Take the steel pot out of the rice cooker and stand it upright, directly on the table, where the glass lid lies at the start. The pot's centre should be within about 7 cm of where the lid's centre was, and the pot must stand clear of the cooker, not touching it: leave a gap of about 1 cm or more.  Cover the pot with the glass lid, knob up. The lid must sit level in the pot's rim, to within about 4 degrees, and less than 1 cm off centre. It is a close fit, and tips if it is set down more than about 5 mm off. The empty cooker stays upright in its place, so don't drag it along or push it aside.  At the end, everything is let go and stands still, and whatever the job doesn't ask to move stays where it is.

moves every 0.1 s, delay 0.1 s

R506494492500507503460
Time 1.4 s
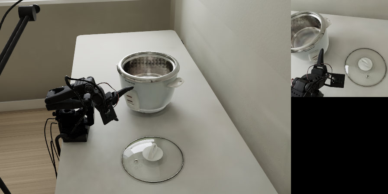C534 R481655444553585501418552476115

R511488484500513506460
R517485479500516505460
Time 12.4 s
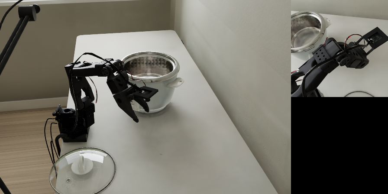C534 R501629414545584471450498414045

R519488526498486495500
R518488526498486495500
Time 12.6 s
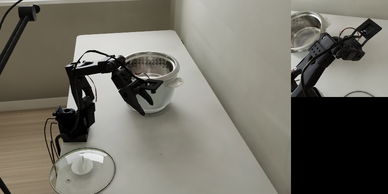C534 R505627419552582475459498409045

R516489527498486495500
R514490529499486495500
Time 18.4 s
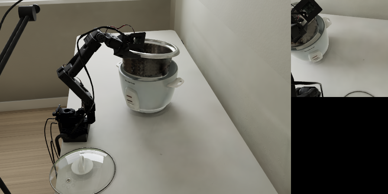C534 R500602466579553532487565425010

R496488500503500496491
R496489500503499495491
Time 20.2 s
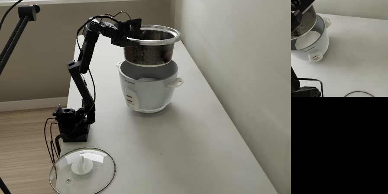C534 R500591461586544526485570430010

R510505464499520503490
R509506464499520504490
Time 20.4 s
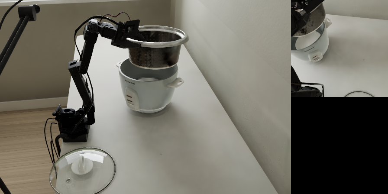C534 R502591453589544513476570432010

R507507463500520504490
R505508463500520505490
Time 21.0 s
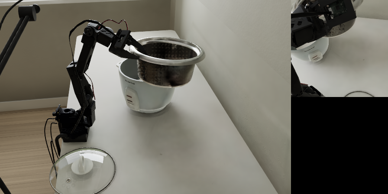C534 R502591431586545477450569448010

R493515466501518504490
R490520468501516503490
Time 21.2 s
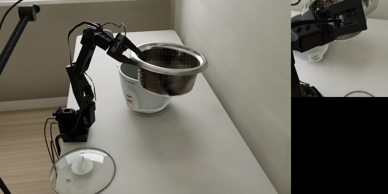C534 R501594424582547466442569455010

R489526473501514503490
R491531476502512504490
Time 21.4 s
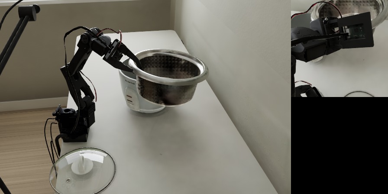C534 R498597418578546458439569461010

R491534479502511504490
R490533481501510503490
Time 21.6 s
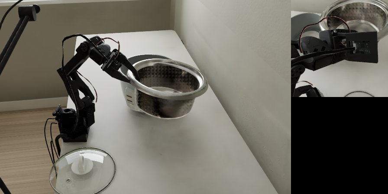C534 R497604414574547453435569467010

R490536483501509503490
R490536485501508502490
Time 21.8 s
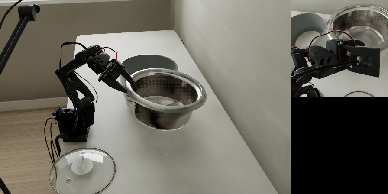C534 R495610411571547448433569471010

R491537488501507502490
R492538490501506502490
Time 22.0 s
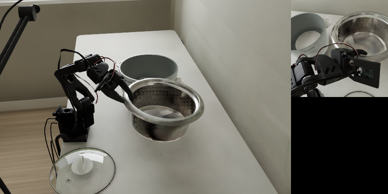C534 R493618408569547445432569475010

R494538493501504501490
R495539495501503500490
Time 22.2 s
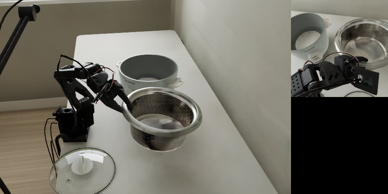C534 R492626407568546443432569476010

R497539498501502499490
R497536499502502499490
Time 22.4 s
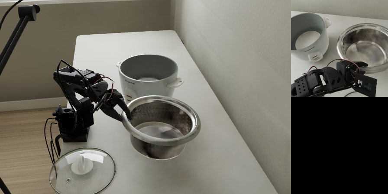C534 R492631407569545443433570476010

R497525499
R498519500501501499490
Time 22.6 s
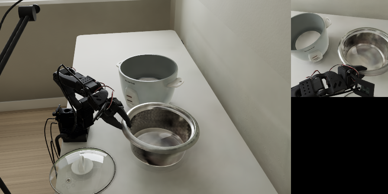C534 R491636407568546443433571477010

R499518499500501498490
R498519500501501499490
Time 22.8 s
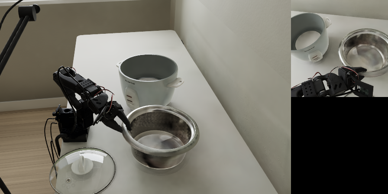C534 R491638407570542442436573476010

R498516500
R497515500503501501490
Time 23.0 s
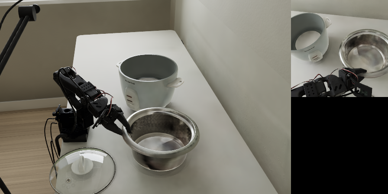C534 R491641407570541442437574477010

R497514500502501499490
R498513501
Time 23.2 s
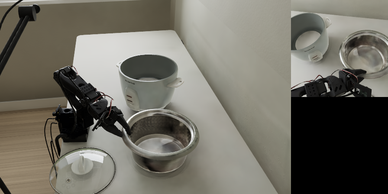C534 R491642407571539441439576476010

R498514501503501501490
R498513500502501500490
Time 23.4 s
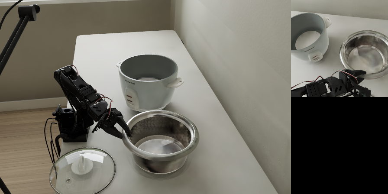C534 R491644407571539441439576477010

R497513501502501500490
R497512501
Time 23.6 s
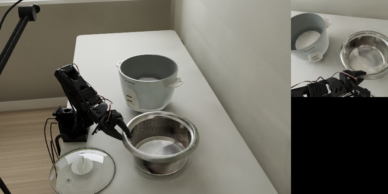C534 R491645407571537440441577477010

R498509501502500502490
R498508501502500502490
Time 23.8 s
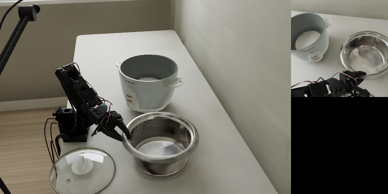C534 R491645407572536440442578477010

R497507501502500503490
R497507501503500503490
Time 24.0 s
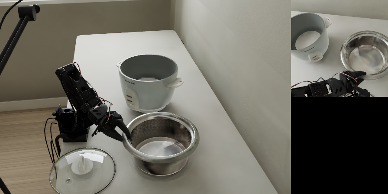C534 R491645407572536440442578477010

R497507501502500503490
R498507501502500503490
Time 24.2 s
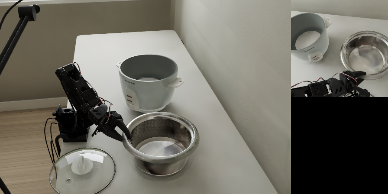C534 R491645407572536440442578477010

R498507501502500503490
R498506501
R498506501
R498505501
R498504501
R499503501
R500502501
R499502500
R499502500
hold
R500501501500500501540
